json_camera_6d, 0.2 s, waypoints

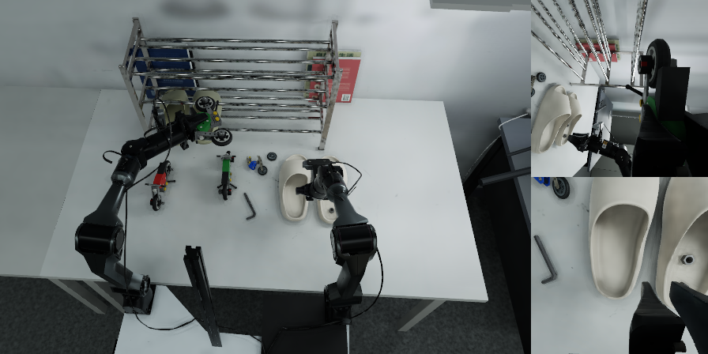R 161 63 1419, -6 32 95, 100 -3 7, 27. L -179 -164 1253, 79 -48 39, 6 -57 -82, 23. Camera 1351, -1 -51 -86
{"right": {"position": [0.161, 0.063, 1.419], "rotation": [-0.051, -0.949, 0.312, 0.997, -0.029, 0.074], "gripper": 0.027}, "left": {"position": [-0.179, -0.164, 1.253], "rotation": [-0.612, -0.670, 0.419, 0.060, -0.568, -0.820], "gripper": 0.023}}

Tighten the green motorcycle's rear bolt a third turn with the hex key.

{"right": {"position": [0.209, 0.079, 1.417], "rotation": [-0.002, -0.904, 0.428, 1.000, 0.002, 0.010], "gripper": 0.027}, "left": {"position": [-0.179, -0.164, 1.253], "rotation": [-0.613, -0.668, 0.423, 0.058, -0.571, -0.819], "gripper": 0.000}}
